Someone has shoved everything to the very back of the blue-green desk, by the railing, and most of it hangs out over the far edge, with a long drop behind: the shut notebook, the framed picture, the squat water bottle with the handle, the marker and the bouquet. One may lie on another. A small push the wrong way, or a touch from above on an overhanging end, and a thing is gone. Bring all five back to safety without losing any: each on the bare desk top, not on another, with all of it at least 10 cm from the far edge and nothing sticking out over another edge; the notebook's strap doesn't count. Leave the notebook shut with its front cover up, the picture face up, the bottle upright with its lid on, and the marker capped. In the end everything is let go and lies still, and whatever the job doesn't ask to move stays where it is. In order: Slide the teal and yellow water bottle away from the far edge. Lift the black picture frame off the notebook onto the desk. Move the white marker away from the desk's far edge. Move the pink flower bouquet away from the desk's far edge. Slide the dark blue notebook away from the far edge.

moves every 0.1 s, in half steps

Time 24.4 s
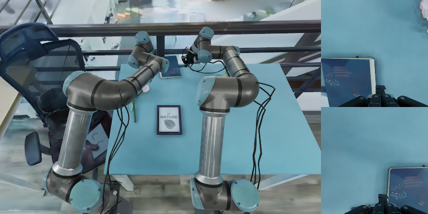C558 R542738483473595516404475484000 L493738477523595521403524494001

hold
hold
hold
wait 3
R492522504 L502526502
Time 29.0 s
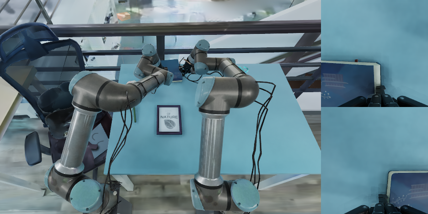C558 R539751472473595516404476484000 L501752467522595522403524493000

R528498377 L536494376
R528498375 L536494374
R528498375 L536494374
R528498375 L536494372
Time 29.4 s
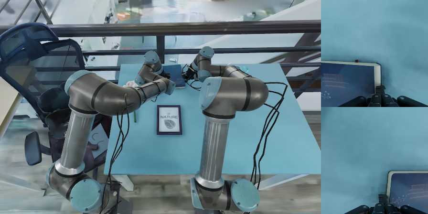C558 R543751457473595516404476484000 L505752453522595522403524493000

R528498375 L536494372
R528498377 L536494376
R527498379 L535496378
R523498393 L531496392
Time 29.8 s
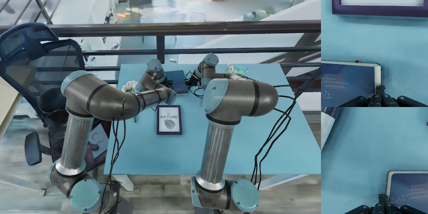C558 R546751444473595516404476484000 L508752440522595522403524493000

R520498407 L528496407
R513498435 L521496433
R506500458 L514496455
R503500476 L511496473
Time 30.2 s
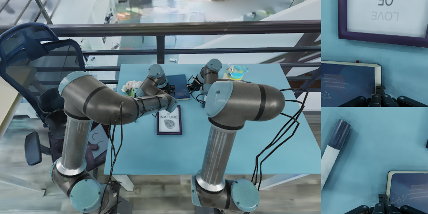C558 R549751434473595516404476484000 L511752430522595522403524493000

R499500486 L507496486
R498500492 L506496492
R498498496 L506496494
R498498496 L506496496
